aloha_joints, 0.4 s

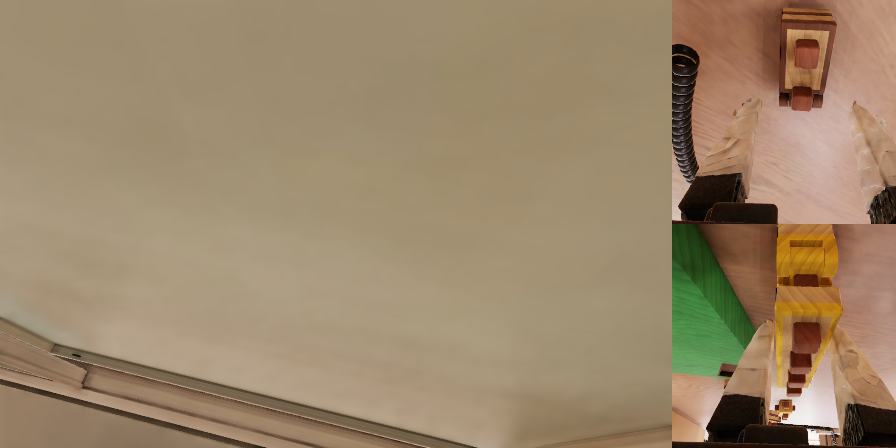R joints 57 149 -76 -40 -28 109, 64 95 62, -7 34 -94, -99 -16 1, 31. L joints 63 158 -69 -41 -53 86, -4 698 64, 0 -1 -100, -76 -65 0, 48. Camera 521 97 952, -45 -9 -89, -19 98 0
[1.095, 2.760, -1.208, -0.715, -0.922, 1.497, 0.48, 0.992, 2.599, -1.329, -0.696, -0.491, 1.910, 0.31]

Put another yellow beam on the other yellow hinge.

[1.095, 2.760, -1.208, -0.715, -0.922, 1.497, 0.49, 1.013, 2.573, -1.303, -0.678, -0.524, 1.930, 0.00]
